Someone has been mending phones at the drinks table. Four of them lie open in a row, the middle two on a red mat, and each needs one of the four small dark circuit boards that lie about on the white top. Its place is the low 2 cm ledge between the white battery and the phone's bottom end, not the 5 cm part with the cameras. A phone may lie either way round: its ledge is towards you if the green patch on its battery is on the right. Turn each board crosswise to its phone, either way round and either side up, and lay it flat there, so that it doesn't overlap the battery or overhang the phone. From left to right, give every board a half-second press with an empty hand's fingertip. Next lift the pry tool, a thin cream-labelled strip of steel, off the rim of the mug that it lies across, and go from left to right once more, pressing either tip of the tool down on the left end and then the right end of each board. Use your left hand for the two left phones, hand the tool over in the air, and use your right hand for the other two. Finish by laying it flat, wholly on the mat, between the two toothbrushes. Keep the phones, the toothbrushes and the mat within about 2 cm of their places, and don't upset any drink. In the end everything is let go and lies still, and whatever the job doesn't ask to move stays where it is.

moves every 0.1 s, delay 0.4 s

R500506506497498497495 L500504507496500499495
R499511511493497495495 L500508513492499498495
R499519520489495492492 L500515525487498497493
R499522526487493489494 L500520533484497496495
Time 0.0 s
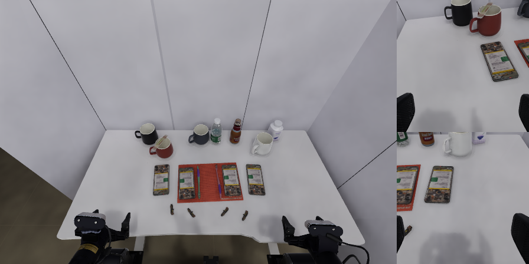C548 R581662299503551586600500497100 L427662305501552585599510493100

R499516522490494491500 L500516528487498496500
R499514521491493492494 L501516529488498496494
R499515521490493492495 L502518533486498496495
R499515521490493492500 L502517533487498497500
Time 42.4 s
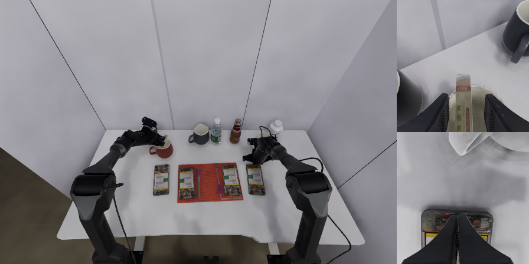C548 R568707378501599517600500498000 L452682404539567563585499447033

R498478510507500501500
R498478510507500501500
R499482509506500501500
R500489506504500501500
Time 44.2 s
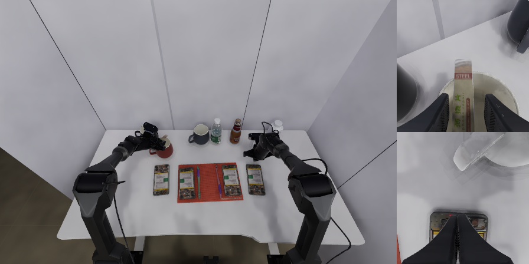C548 R568700381500597522600500498000 L451690404539567563585499448033

L499503500
L499502500
L500502500500499500475
L500501500500499500475
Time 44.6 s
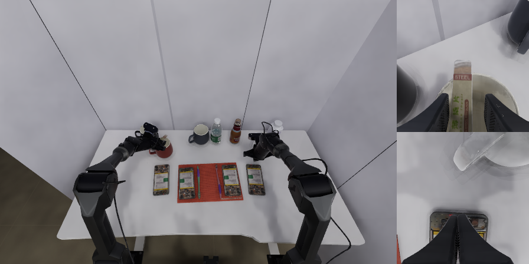C548 R568700381500597522600500498000 L451690404539567563585499448033

L500500499500500500488
L501500499500500500491
L501492499500500500491
L500483498500500500491
L500473498
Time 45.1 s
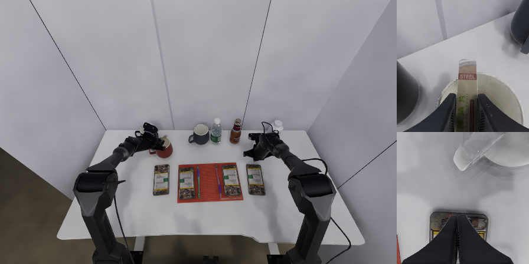C548 R568700381500597522600500498000 L451690405538567564586500449019

L501463499
L502459495494498499490
L502461490487495499490
L502471476483493499490
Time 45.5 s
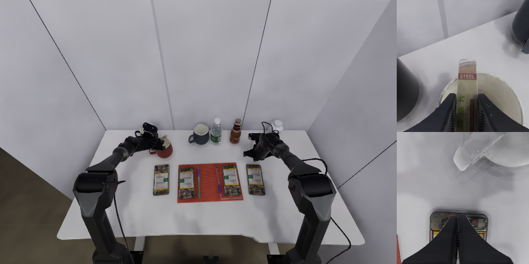C548 R568700381500597522600500498000 L450690404537568564587499450018

L504481463482492500490
L504487465486494500490
L504493463487494501490
L504499459487494501490
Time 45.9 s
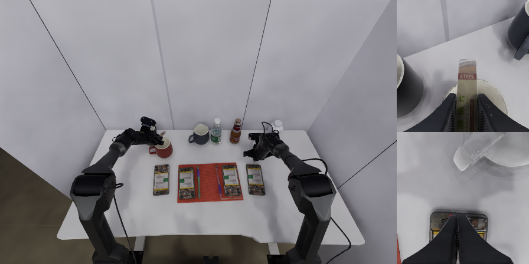C548 R568700381500597522600500498000 L450682403536571560588495452018

L504502457487494501490
L504504456486493501490
L503505456486492502490
L503505458487492502490
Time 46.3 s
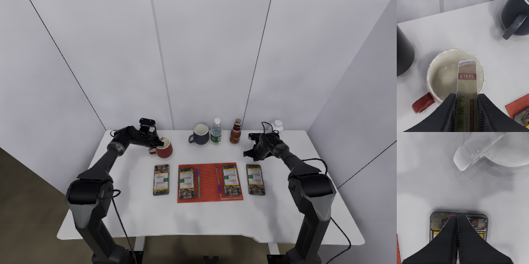C548 R568700381500597522600500498000 L450679393532582548591487461018

L503507458487492502490
L503508457487492503490
L502508459488493503490
L502509458488492504490
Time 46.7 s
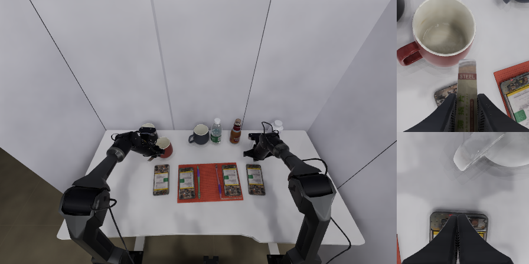C548 R568700381500597522600500498000 L451682377526590534595483473018

L502511458488492504490
L502511460488492504490
L501511464489492504490
L500508469490493504490
